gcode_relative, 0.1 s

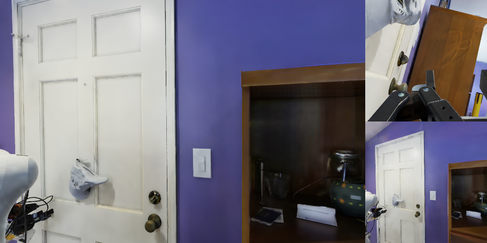R 316 350 -536, 34 -82 47, -94 -23 27, 51. Camera -161 -715 -100, 84 54 -2, 54 -84 -1

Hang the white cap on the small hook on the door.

M2
